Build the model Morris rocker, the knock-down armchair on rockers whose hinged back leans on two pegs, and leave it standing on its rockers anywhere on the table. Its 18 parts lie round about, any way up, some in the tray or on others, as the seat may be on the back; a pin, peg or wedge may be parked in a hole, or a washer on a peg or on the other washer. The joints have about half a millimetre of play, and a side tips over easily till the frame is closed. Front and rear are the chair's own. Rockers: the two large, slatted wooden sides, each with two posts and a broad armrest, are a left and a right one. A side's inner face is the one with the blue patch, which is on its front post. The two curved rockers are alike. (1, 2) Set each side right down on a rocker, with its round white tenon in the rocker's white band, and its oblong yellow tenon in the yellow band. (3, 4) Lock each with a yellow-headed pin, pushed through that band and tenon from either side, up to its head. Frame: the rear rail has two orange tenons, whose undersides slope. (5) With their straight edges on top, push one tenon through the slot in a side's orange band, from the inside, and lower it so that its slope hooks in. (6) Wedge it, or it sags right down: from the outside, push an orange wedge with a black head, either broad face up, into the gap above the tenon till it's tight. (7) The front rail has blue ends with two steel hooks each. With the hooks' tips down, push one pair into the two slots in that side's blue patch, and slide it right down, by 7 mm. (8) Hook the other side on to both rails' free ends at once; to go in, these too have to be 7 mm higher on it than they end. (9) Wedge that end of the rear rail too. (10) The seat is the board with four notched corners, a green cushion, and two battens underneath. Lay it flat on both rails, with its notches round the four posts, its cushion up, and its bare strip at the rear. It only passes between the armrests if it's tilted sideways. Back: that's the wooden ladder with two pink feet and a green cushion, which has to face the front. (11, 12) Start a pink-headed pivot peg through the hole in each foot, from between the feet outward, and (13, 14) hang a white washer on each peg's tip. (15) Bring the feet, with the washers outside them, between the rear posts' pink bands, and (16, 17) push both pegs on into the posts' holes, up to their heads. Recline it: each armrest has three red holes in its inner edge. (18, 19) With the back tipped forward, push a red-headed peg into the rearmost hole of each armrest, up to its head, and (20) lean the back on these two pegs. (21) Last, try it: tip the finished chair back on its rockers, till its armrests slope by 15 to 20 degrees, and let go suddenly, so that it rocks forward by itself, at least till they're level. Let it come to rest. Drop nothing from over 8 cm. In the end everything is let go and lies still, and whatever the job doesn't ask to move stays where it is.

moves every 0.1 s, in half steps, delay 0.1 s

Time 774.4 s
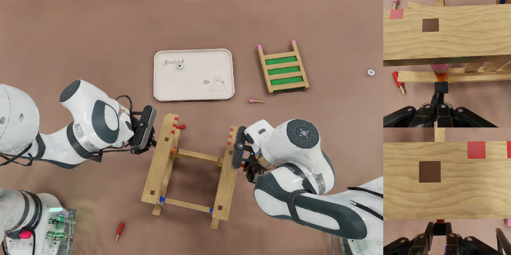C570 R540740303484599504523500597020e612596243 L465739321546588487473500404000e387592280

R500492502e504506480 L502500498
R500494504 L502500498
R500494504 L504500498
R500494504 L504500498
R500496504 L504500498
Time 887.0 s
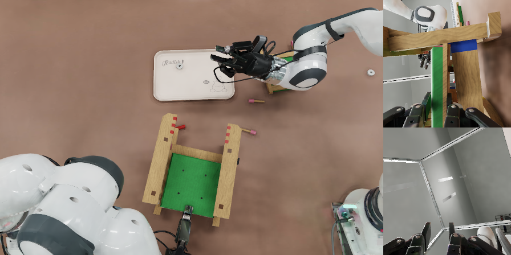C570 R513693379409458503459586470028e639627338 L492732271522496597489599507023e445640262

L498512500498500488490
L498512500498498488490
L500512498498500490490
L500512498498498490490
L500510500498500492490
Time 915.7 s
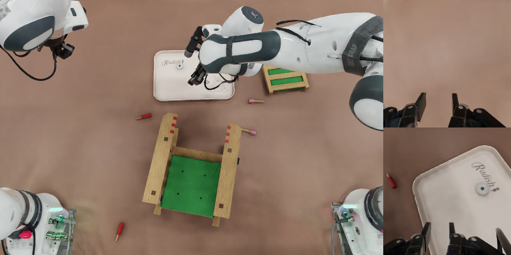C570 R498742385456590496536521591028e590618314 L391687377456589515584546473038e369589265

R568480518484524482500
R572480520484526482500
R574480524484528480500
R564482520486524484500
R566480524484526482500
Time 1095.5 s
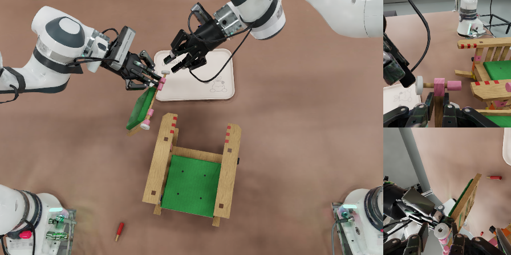C570 R479695368419538456549586484036e611614324 L473702357580555476470501404014e379592288

R502496518
R500496518500500500500
R500496518502502498500
R498498518506508490465
R496498516508514484465
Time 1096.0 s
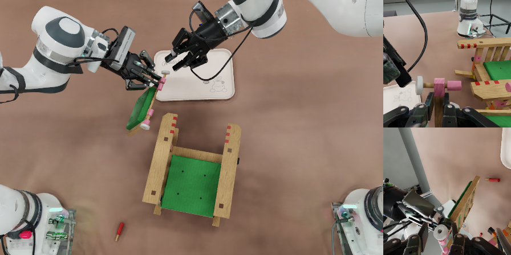C570 R480695371418539458549586485035e611614324 L473702357580555476470501404014e379592288

R494498510512522474465
R494494500516526464479
R500490490518530458494
R506488484520532456500
R516488484520534456500
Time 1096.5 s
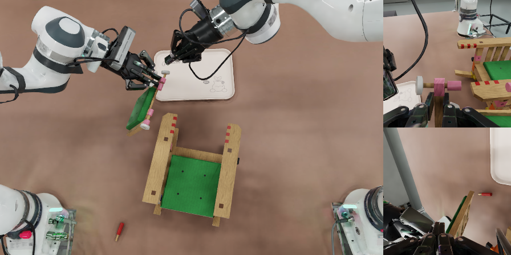C570 R476697374421556474560579486000e608611318 L473702357580555476470501404014e379592288

R522490488520536456500
R526492492518536456500
R524494496518538458500
R524492498518538460500
R522492498518538462500
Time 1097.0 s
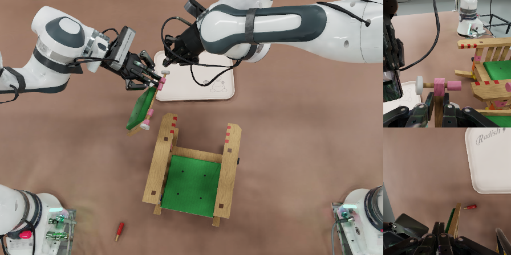C570 R476698373436577498576563483000e603605307 L473702357580555476470501404014e379592288

R522488498516534468500
R522486498514532472500
R522484498510524480500
R522482498506520486500
R522482496502514494500
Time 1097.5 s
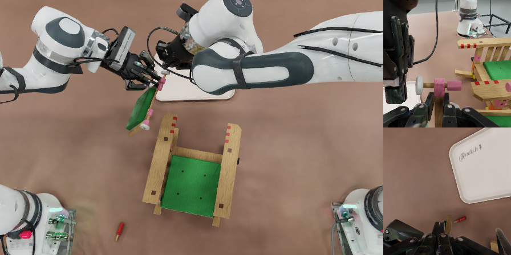C570 R475699371451586513583551478000e598604300 L473702357580555476470501404014e379592288

R522480496500512496500
R522480496500510498500
R522480494500510498500
R522482492500510498500
R522482492500510498500
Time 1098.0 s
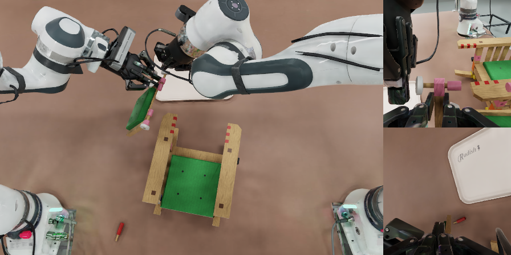C570 R475699371451586514583551477000e597604299 L473702357580555476470501404014e379592288

R524482494500510498500
R524482496500510498500
R524480498500510498500
R524480498500510498500
R524480498500510498500
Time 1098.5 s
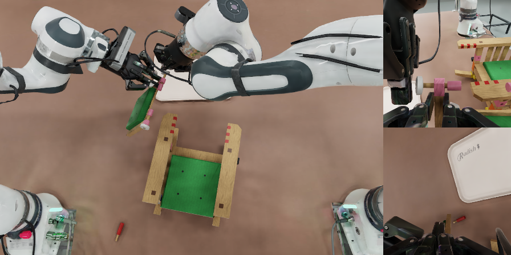C570 R475699370452586515583550476000e598603298 L473702357580555476470501404014e379592288

R522482496500508498500
R516488494
R510494496
R504502498
R500506500
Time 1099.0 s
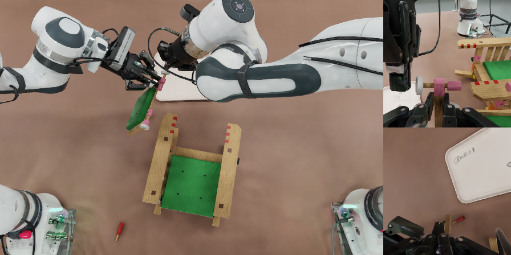C570 R478696370453586517582550473000e599601296 L473702357580555476470501404014e379592288

R498506502
R496504502
R496504502
R494502502
R494502504
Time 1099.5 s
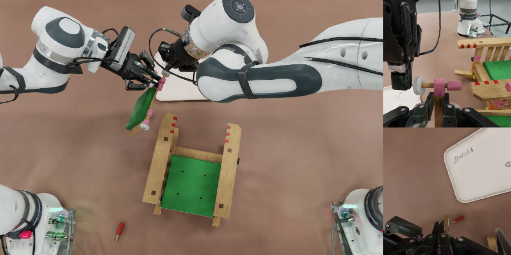C570 R478697369453587516583550473000e600601296 L473702357580555476470501404014e379592288

R494502504
R494502504
R494500504
R494500504
R492500502
R492500500
R492502500
R492502498
R492502496
R490502494
R490500492
R490500490
R492500490
R492500492
R492500492
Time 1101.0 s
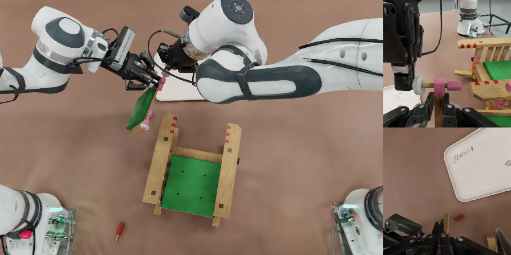C570 R478697368453587516583549474000e599601295 L473702357580555476470501404014e379592288

R494500492
R494500490
R494500492
R494500492
R496500494
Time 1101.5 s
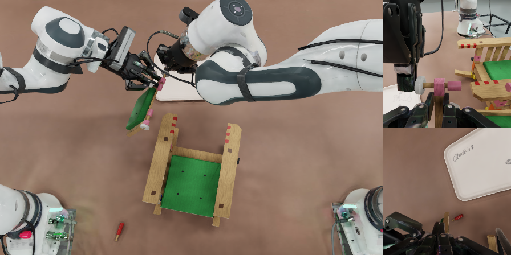C570 R477697367453587516583549474000e599601295 L473702357580555476470501404014e379592288

R496500494
R496500494
R496500496
R498500496
hold
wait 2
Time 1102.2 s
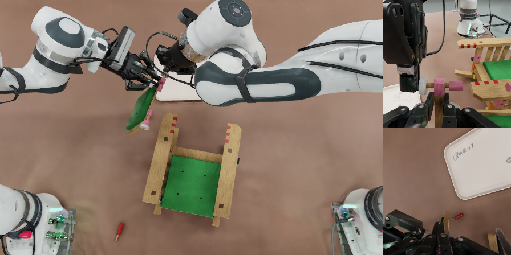C570 R476697366453587516583549473000e599601295 L473702357580555476470501404014e379592288

hold
R500500498
hold
R498500494
R498500492
R498502490
R500502490
R500502490
R502502490
R502502490
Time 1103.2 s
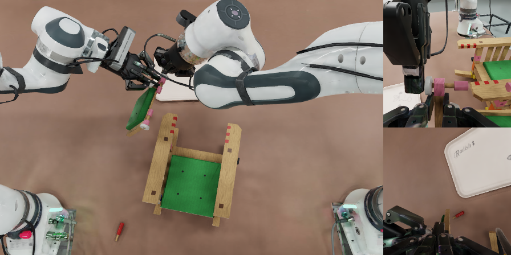C570 R475697365453587516583550473000e599601295 L473702357580555476470501404014e379592288

R504502492
R506502494
R506502496
R506502496
R506502496
R506502496
R506502496
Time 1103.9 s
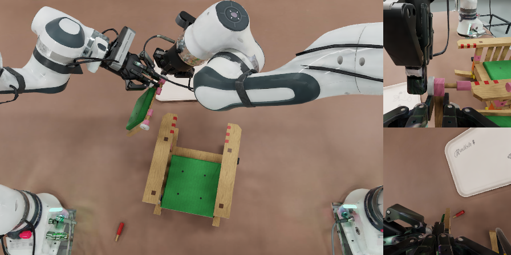C570 R475697364453587516583550473000e599601294 L473702357580555476470501404014e379592288

R506500496
R506498496
R504496496
R504496496
R504496496
R504496496
R504496496
R502496496
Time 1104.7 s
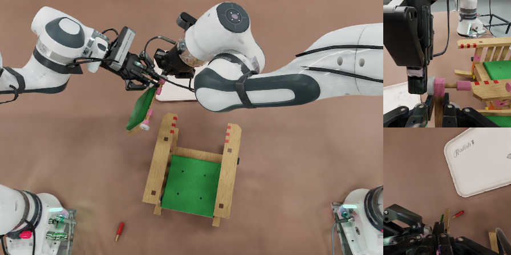C570 R476697364453587516583550473000e599601294 L473702357580555476470501404014e379592288

R502498498
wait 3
R500500502
R500500504
R502500510
R504498516
R508494526500498502500
R514490536
R528480550500492508500
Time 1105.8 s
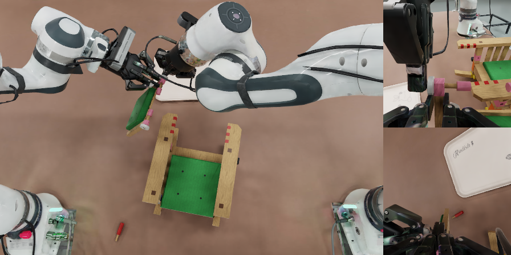C570 R477697365453587517582550473000e600600294 L473702357580555476470501405014e379592288

R542472558500486514500
R558470562500478522500
R574470560500474528500
R564476546500478524500
R568480542502476526540
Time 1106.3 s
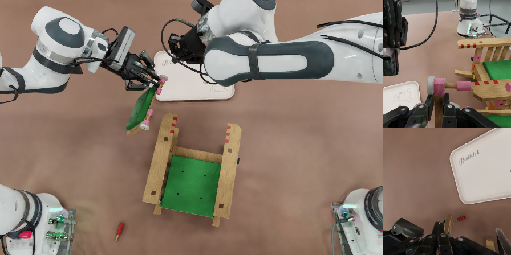C570 R486692376442581511579559481000e605599296 L473702357580555476470501404014e379592288

R568482536502474530540
R556482530500476528540
R564482538502476530540
R566480542502474532534
R554480536502476530522
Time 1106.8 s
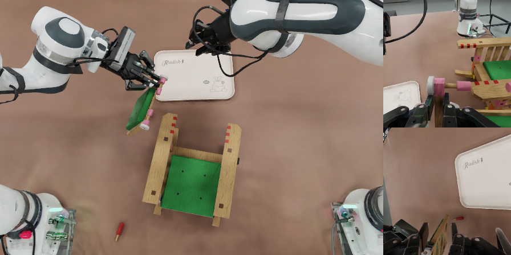C570 R499692382430572502571570492046e612597298 L473702357580555476470501404014e379592288

R560480542502476534511
R562480546502474538500
R550480542504478534500
R556482554504478536500
R556484560504478540500
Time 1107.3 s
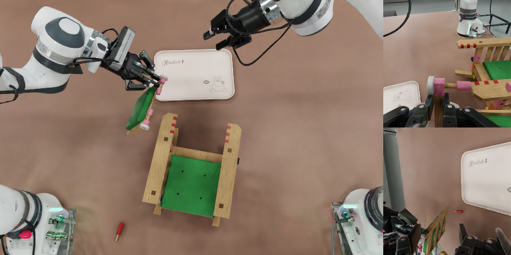C570 R513690386421561489561579501057e618597302 L473702357580555476470501404014e379592288

R542486558504480538500
R546488572504480542500
R545488582504478544500
R535486580506482542500
R541494588506480544500 L504502500500506502490
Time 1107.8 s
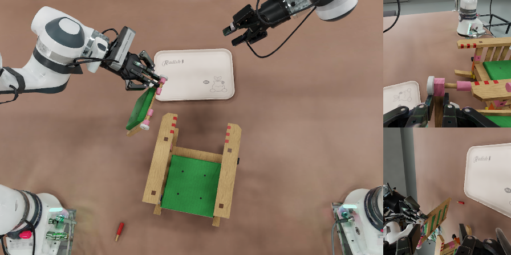C570 R526691390415547476547588508057e623601310 L473702357580555476470501404014e379592288

R549500590506478544500 L508502500502510506490
R543500582506480540500 L510502500502510506490
R551516586508480540500 L520502502502516510490
R557528584508478540500 L528504500502520512490
R548526574510480536500 L530506500502520512490
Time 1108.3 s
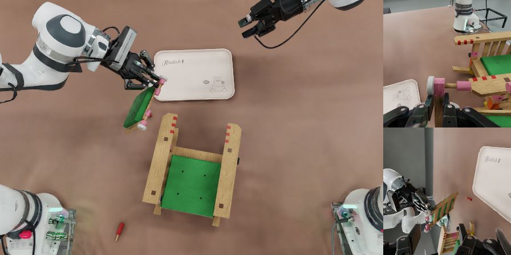C570 R536693397412531465529595511057e628610323 L473702357575560472464503407014e380592289

R546532574510482534500 L536508500502524514490
R542534572510484532500 L540510498504528516490
R530522560510488526500 L544510498504532518490
R518512552510494520500 L548508498506534520490
R510500544510498516500 L548510498506534520490
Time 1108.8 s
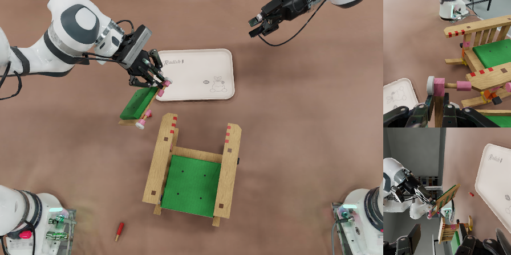C570 R542699403412520456517598512057e631621334 L476703357563569465448503415014e382594293

R508492538512500514500 L548510498508534518490
R506490534512500512500 L546510498508534518490
R506492532512500512500 L546510498510534518490
R506494530508500510500 L544510498510534518490
R506498524506500510500 L544510498510536516490
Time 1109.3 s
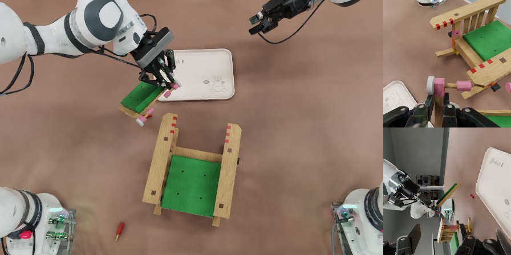C570 R542699406412520457514598516057e632624337 L482705357545580460431503428014e387597298

R504498516502500506500 L544510498512536516490
R500498508 L544510498512534516490
L544512498514534516490
R496496496 L542512496514534514490
R496496494 L542512496514534514490
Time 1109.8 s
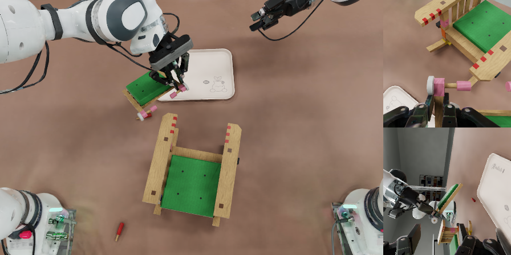C570 R543699408411517457510598517057e633627339 L488706357529588462417503445014e391600302

R500498496 L540510498514534514490
L540510498516534514490
L540510500516534512490
L542512498518534512490
L540512498518536510490
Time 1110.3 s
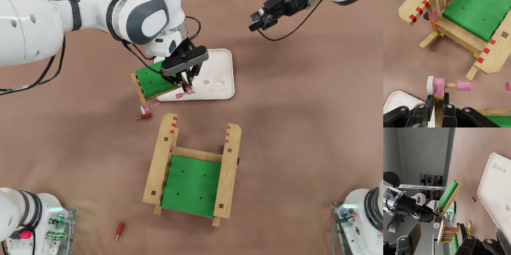C570 R543699408412517457510598517057e633627339 L493707357515594470407503464014e397603304

L540514498518536510490
L538514498518538508490
L538514498520538506490
L538514500520540506490
L540512502522540504490
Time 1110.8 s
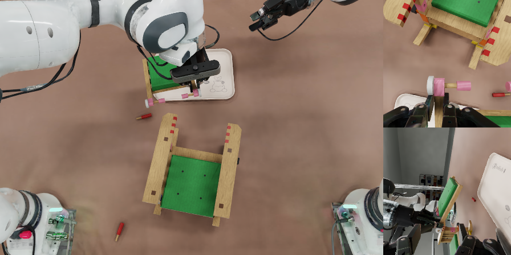C570 R543698408412517457511598517057e633627338 L498709357505598481401501483014e401605304

L542514502522540502490
R500502496 L544514502522542500490
R498502494 L544516502522542500490
R498504494 L544516504524542498490
R498502496 L544516502524540498490
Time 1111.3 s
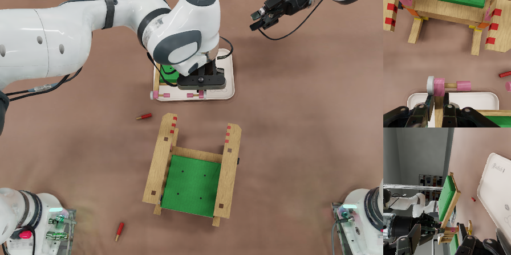C570 R543698408412517457511598517057e633627338 L504709357501600496400501505014e404606303

R498502498 L542516500524540496490
L538518498522542496490
L534520496522542496490
L530520496522542496490
L530520494522540494490
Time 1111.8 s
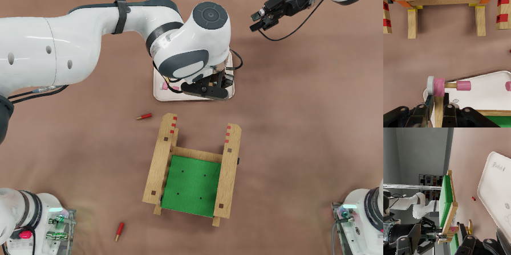C570 R543698407412518457511598516057e633626338 L511711358505599510404502527014e406606302

L528518492522538494490
L520514492516532496490
L516510490514528496490
L514508492514528496490
L514506494516528496490
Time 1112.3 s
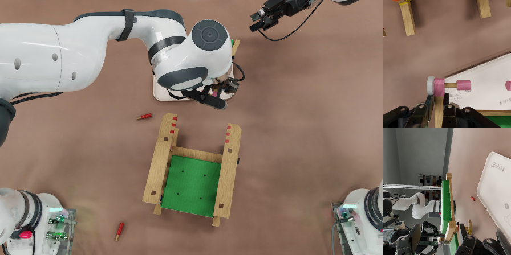C570 R543698407412518457512598516057e633626338 L517712359512598519410503543014e406606301

L512506490516528496490
L512506488514526496490
L506504488510520498490
L498502490508514500490
L494498492506512502490
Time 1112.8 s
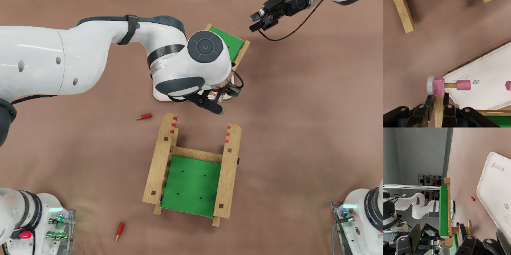C570 R543699408412518457512598516057e633626338 L519714359517596523414503552014e406606301

L494498492504510502490
L494498492504508502490
L494498492504508502490
L494498492504506502490
L494498494
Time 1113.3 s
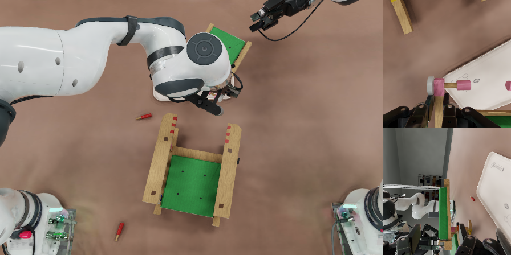C570 R543699408412518457512598516057e633626338 L519714358517596524416502554014e406605301

L496498498
hold
hold
L500502504
hold
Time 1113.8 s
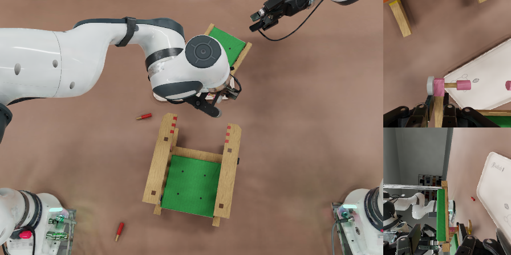C570 R543699408412518457512598516057e633626338 L518713358517595525417501555014e406605300

hold
hold
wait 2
R488500496500500502509
R478502490500500502509
R460506482500500502509
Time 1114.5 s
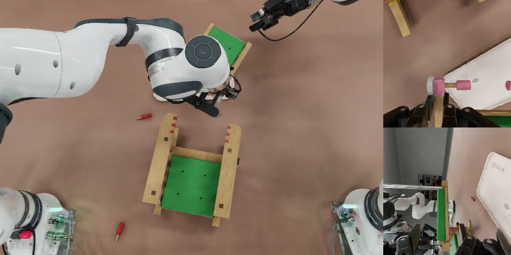C570 R543699407412518456512598517066e632626338 L518713358517595525417501555014e406605300

R446508476
R438510470
R438508468
R456504476
R464500478
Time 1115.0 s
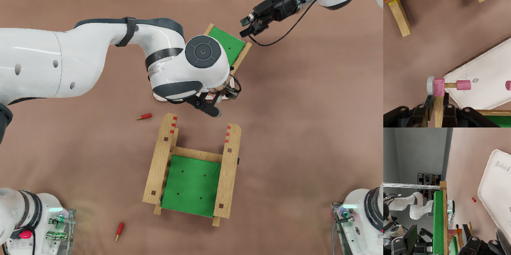C570 R533701403412519456512598518066e629626338 L518713358517595525417501555014e406605300

R468498482
R472498484
R472498484
R472498484
R474498486
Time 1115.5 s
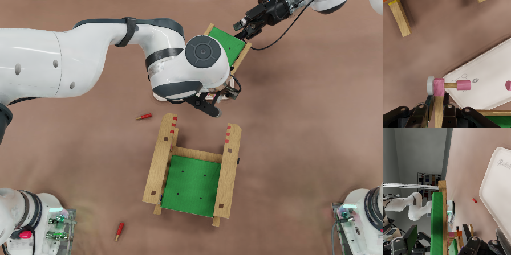C570 R528702401412519456512598518066e627626337 L518713358517595525417501555014e406605300

R478496488
R478496488
R478496490
R482494490
R484494492
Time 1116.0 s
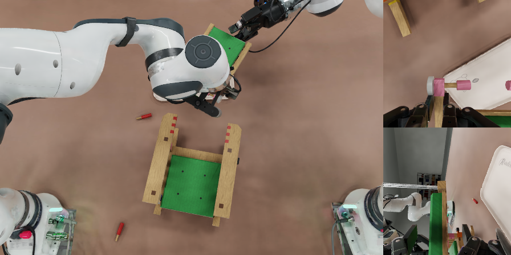C570 R525703399412519456512598518066e626625337 L518713358517595525417501555014e406605300

R488494492
R490494494
R492492496
R492492496
R492492496
R492492496
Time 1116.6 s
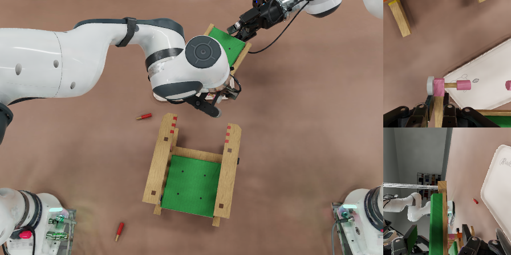C570 R524703399412518456512598517066e626625337 L518714357517595525417501555014e406605300

R494494496
R498496498
hold
R504498502
R504498502
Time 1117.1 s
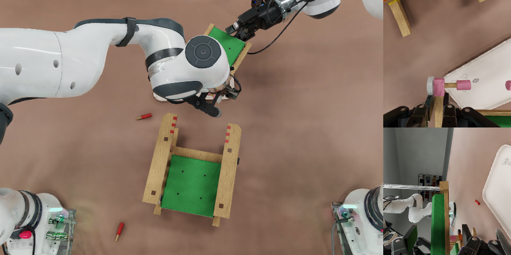C570 R523702398412518457511598517066e626625336 L519713358517595525417501555014e406605300

R504498502
hold
hold
hold
hold
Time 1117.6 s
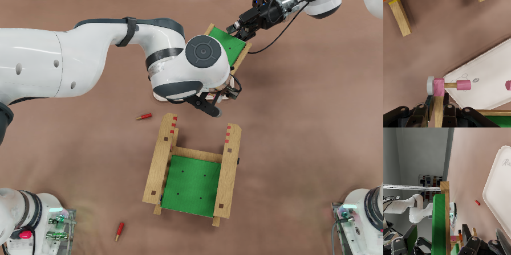C570 R524702398411517457511598517066e626625336 L519713358517595525417501555014e406605300

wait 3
R500500500500500500460
R500500500500500500460
R500500500500500500460
R500500500500500500460
R500500500500500500463
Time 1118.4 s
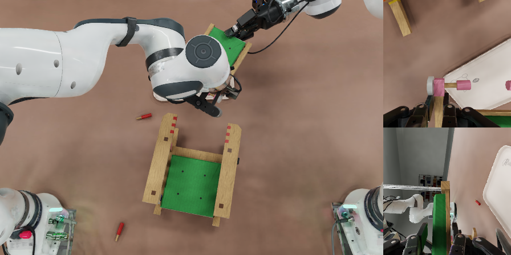C570 R524702398411517457511598517027e626625336 L519713358517595525416501555014e406605300

R500500498500500500474
R500500498500500500474
R500500498500500500474
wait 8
L500500500500500500514
L500500500500500500507
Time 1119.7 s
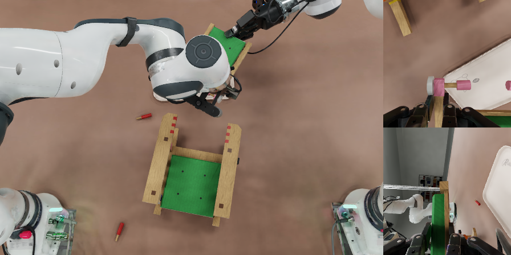C570 R524702398411517457511598517027e626625336 L519713358517595525416501555014e406605300

L500500500500500500507
hold
R498496504
R498494506 L498502498
R498494506 L498502498
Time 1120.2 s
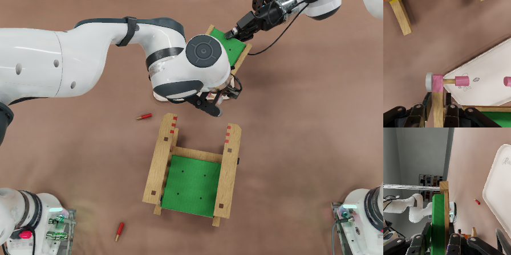C570 R524703397411517457511598517027e626624336 L519713358518595525416501555021e406605300

R498496506 L498502498
R498498506 L498502498
R498500504 L498502498
R498500504 L498502498
R498500504 L498500498
L498496498
L498490498
L498484498
L496474496
L496464496
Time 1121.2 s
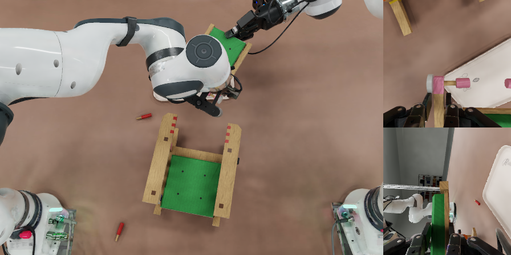C570 R524702398411518457511598517027e626624336 L519713358517595525416501555021e406605299

L494454494
L492446492
L488440488
L486436486
L486442484
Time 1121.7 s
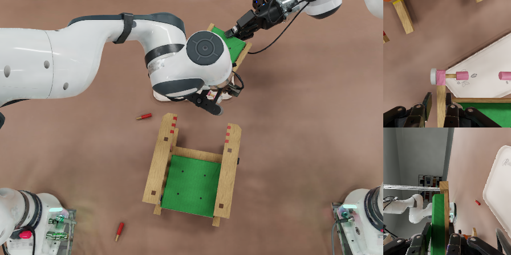C570 R524702398411518457511598517027e626624336 L519705357517595527416500554021e404603297

L486448484
L488464488494502500500
L490480490494504500500
L492490492494504500500
L494494492494504498500
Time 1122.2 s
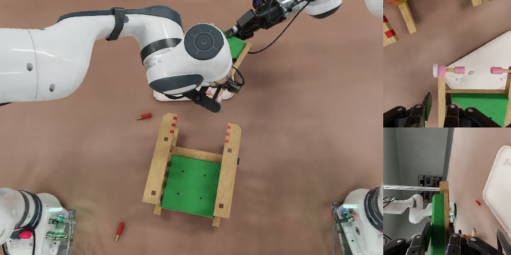C570 R524702398411518457511598517027e626624336 L518699356516595527416499554021e402601295

L494496492494502498500
L494496492494502498500
L494494494
L494494496
L494496496
